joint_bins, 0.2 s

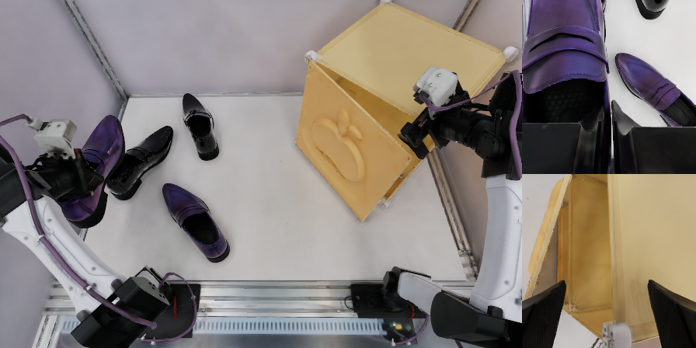R joints -14 67 91 -59 -37 -54, 304 -296 370, 78 43 -46, 62 -64 46, 85. L joints 48 62 78 -70 41 35, 218 405 286, 78 -12 -61, -7 -99 10, 5. Camera -114 16 859, 51 3 -86, 1 -100 -3

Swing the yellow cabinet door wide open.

127 126 125 131 126 127 254 128 128 128 128 128 128 0
